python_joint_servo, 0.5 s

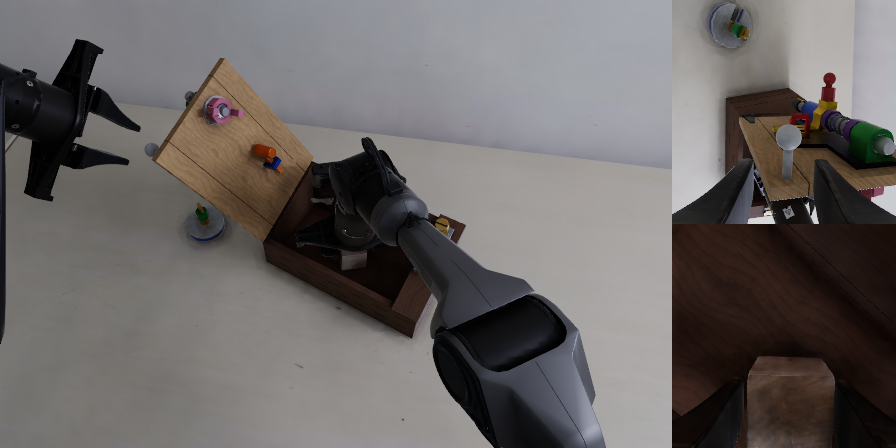R joints 35 141 -119 -4 60 17, 447 1 45, 22 8 -97, 35 -94 1, 46. L joints 8 88 -81 -28 64 -60, 377 261 285, 48 -36 -80, 81 -16 56, 33. Camera 9 -63 697, 59 12 -80, 20 -98 0
right.servo_j([0.619, 2.463, -2.073, -0.064, 1.055, 0.297])
right.gripper.move(0.046)
left.servo_j([0.139, 1.528, -1.417, -0.483, 1.121, -1.039])
left.gripper.move(0.033)

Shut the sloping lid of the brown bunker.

right.servo_j([0.540, 2.117, -1.922, -0.158, 0.965, 0.307])
right.gripper.move(0.044)
left.servo_j([0.134, 1.589, -1.432, -0.507, 1.104, -0.981])
left.gripper.move(0.034)
